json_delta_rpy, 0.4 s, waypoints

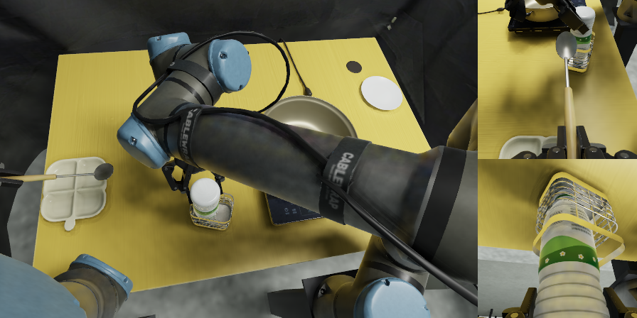R 283 -10 162, -64 -12 -76, 18 -98 0, 63. L 330 326 250, 0 -73 -68, -100 0 0, 12. Camera 85 2 762, 41 -15 -90, -17 -98 9

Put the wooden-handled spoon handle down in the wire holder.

{"right": {"position": {"x": 28.9, "y": 5.5, "z": 34.9}, "rotation": {"roll": -0.1, "pitch": 0.1, "yaw": 0.0}, "grip": 1.00}, "left": {"position": {"x": -0.1, "y": -0.2, "z": -0.2}, "grip": 0.00}}
